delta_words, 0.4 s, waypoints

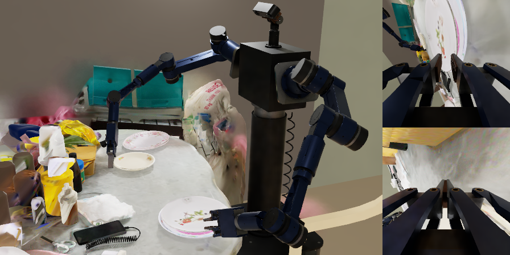R -356 828 1788, 1 77 -64, 0 64 77, 0. L 55 765 1210, -46 50 73, 13 86 -50, 17. Camera 851, 0 34 94, 100 0 0

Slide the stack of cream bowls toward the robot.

R right 20 up 1 away 5 tipaway 0 L right 0 open 2
